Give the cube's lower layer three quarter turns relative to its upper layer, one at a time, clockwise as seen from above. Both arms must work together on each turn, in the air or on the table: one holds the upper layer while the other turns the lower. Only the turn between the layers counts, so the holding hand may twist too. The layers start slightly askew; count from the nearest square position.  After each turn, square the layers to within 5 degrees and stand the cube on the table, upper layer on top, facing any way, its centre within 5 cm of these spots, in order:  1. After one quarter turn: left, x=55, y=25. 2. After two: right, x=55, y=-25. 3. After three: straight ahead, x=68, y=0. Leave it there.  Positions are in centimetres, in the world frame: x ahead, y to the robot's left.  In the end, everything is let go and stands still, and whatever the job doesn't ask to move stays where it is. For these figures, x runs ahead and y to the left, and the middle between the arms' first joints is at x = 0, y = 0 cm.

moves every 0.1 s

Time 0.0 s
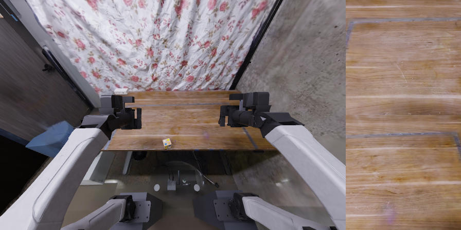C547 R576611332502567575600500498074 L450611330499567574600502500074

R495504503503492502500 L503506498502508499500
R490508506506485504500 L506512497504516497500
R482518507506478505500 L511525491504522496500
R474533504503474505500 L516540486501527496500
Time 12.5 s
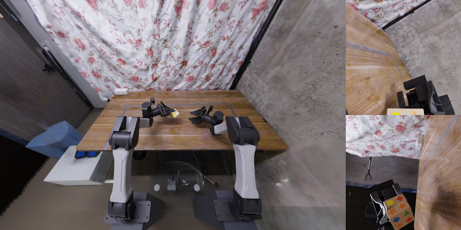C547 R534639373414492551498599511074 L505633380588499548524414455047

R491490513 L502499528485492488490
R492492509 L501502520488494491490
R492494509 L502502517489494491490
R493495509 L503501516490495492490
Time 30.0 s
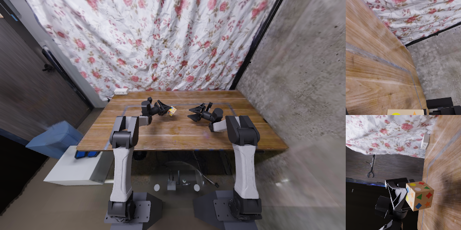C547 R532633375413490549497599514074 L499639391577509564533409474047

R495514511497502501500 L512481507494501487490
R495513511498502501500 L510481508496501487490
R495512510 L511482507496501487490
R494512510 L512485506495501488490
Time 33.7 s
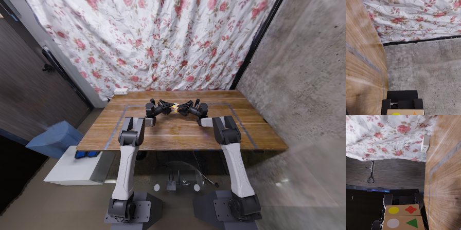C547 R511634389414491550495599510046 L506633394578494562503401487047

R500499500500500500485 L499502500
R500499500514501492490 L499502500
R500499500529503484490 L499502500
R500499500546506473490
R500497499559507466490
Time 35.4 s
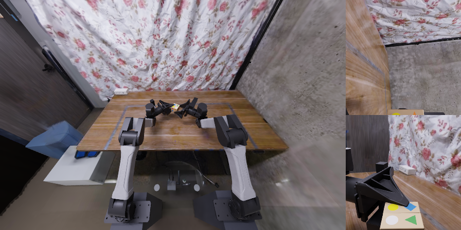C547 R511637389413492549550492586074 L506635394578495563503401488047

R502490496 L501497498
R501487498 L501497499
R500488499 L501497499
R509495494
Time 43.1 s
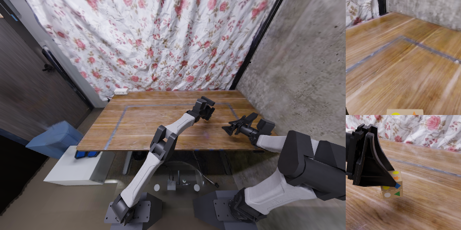C547 R595642352447522582584503554074 L572643379574536557562498421047

L499521506
L499522506501499503490
L499522506501499503490
L499521506501499503490
L499518505
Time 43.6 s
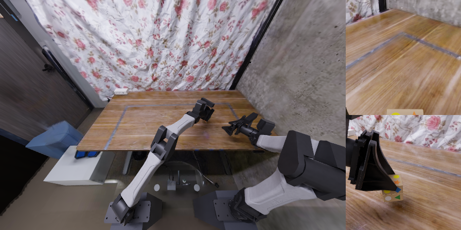C547 R595642352447522582584503554074 L572646379573537557562499421047

L500508504
L501496503
L501488503
L501489502
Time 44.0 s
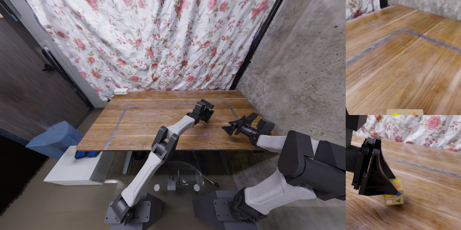C547 R595642352447522582584503554074 L572650380572538558562501422047

L500493501
L500495500
L500495500
L500496500
L500496500
L500496500
L500496500
L500496500
L500497500
L500497500
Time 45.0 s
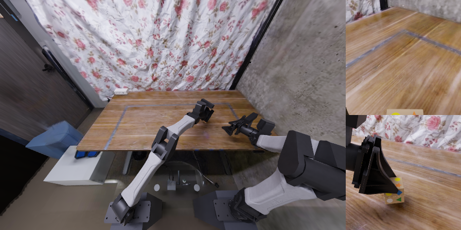C547 R595642352447522582584503554074 L572649380572537558562501422047

L500498499
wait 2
L500504499
L500509499
L500512499
L499515498
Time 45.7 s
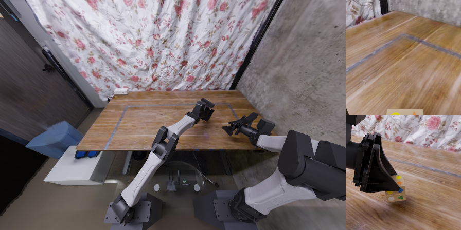C547 R595642352447522582584503554074 L573647381573535559562501422047

L498521497497500501490
L497525497497500502490
L497527497497500502490
L497527496496500502490
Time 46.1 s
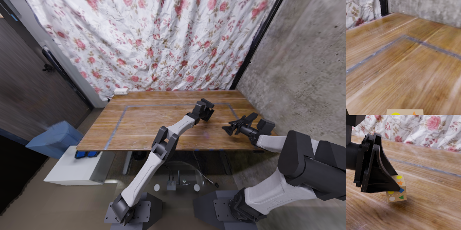C547 R595642352447522582584503554074 L573648381573534559562502422047

L497528496496500503490
L497529496496500503490
L497529496496500502490
L497529496496500502490
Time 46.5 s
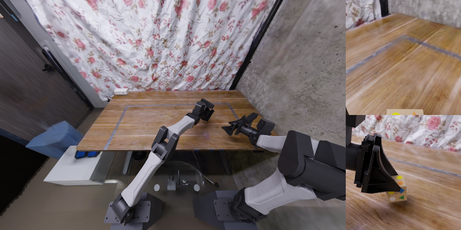C547 R595642352447522582584503554074 L573648381573533559562502422047

L496530496495500503490
L496528496495500503490
L497526496496500503490
L497526496496499503490
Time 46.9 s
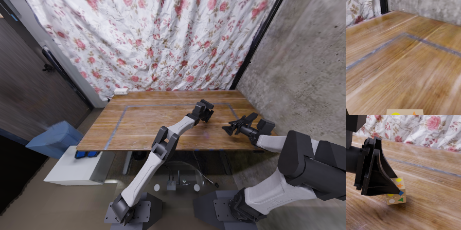C547 R595642352447522582584503554074 L573649381573534559562502422047

L497522497496499502490
L499515499
L500510500
L500506500
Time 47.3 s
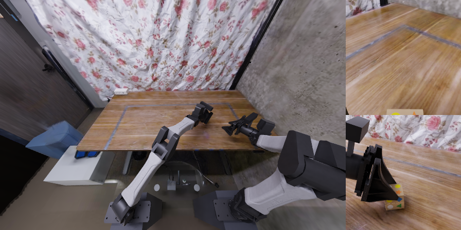C547 R595642352447522582584503554074 L572654380572537558563500422047

hold
hold
hold
L500499501501500500529
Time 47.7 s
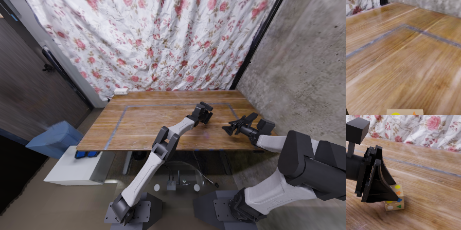C547 R595642352447522582584503554074 L572655380572537558563500422049

L500499501501500500529
L500499500501500500523
hold
hold
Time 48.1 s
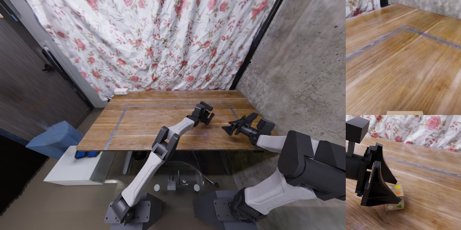C547 R595642352447522582584503554074 L572654380572537558563500422075

hold
hold
hold
hold
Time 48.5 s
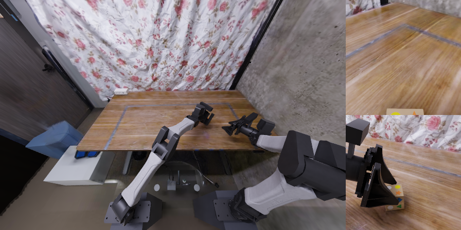C547 R595642352447522582584503554074 L572656380572537558563500422075

L500497500
L501497500
L501497500
L501497500
L501497500
L501497500
L500497500
L501497500
L500497500
L500497500
L500497500
L500497500500500500460
L500497500500500500460
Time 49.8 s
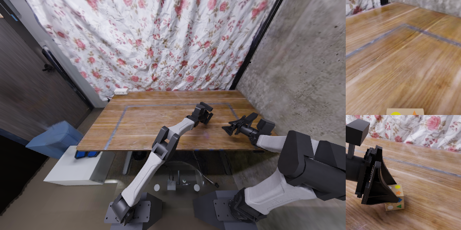C547 R595642352447522582584503554074 L572656380572537558563500422053

L500497500500500500471
L500497500500500500484
L501497500500500500484
L501498500500500500484
R498500501 L500488500
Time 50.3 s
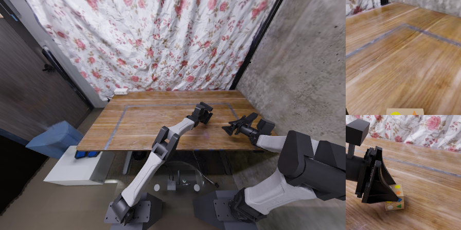C547 R595642352447522582584503554074 L572656380572537558563500422047

R496500502 L501478500
R490500504 L498466498
R486500505 L497454496
R478502506 L494445493503500497490
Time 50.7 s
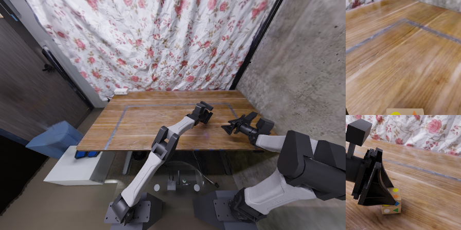C547 R593640353446520582584500555074 L570653378571542557563499422047

R474504507497502501500 L492437491504500496490
R472507506491501507500 L483445491499499490490
R471511505485500514500 L476458492494498485490
R471510506482499519500 L469475496488498481490
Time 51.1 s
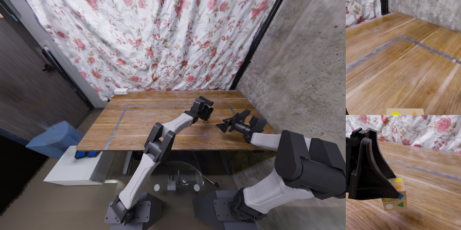C547 R584638355443521579582508557074 L567639375573536558563494423047

R471506511483498520500 L460486503484497479490
R469510511481497522500 L456489508482497478490
R466516509478496523500 L457486507482497477490
R464516508477495524500 L463481504483499476490
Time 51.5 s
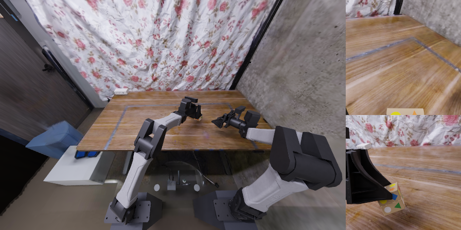C547 R577637359438519576578527557074 L553641379575532558566473430047

R463513508478495524500 L467477501483500475490
R462512508478495524500 L467476502483500475490
R461511509478495524500 L466478502483500475490
R460511509478494524500 L464481504483500475490
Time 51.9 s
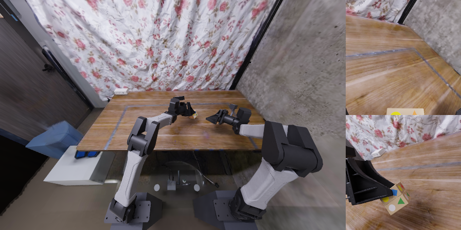C547 R567636363430516569566551555074 L542639382578523558560449438047

R459511509477494525500 L464482504482500476490
R459512509476494525500 L464484504482501476490
R459513509475494525500 L464489504481501476490
R458513509474494524500 L464496504480501477490
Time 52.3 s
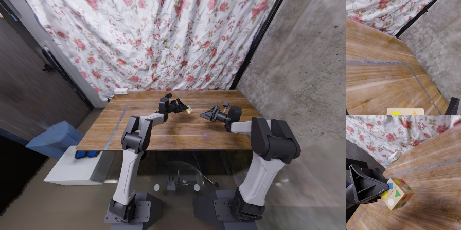C547 R555635368423509563549571551074 L529633387580511559548430448047

R458513510473494524500 L463505504478501477490
R458512511474494524500 L463513505477501478490
R461513511475495522500 L465522505475502479490
R471515508477496517500 L475525502478502484490
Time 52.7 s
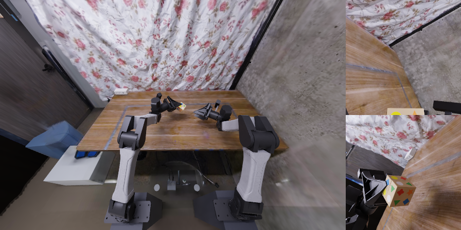C547 R542633373417501556528586541074 L517629391580501561532415459047

R476516508479497515500 L481522500481502486490
R479514509482498513500 L486514500485502487490
R480515509483498512500 L488512499486502488490
R480517508484499511500 L486516501487502489490
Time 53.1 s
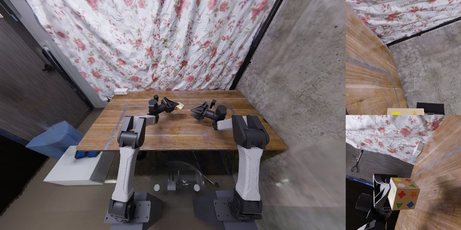C547 R535632375414496552514594530074 L513630392579498561520406471047

R485518507487500509500 L487517502489501492490
R488519506487500508500 L488517502489501492490
R489518507487500508500 L490513501490501491490
R488518507487500509500 L491512501490501491490
